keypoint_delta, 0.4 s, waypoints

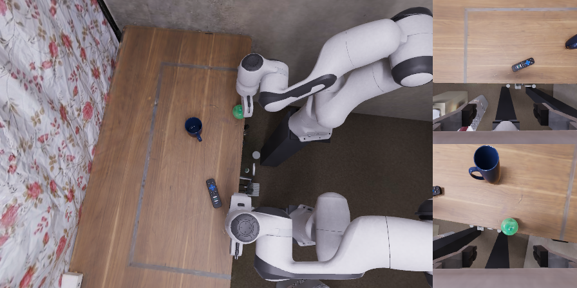R 121 1024 470, 1 100 -2, -6 2 100, 78. L 68 941 -42, -1 100 0, 10 0 100, 78. Camera 1252, 0 97 25, 100 0 0

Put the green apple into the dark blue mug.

R497577509519502509481498502
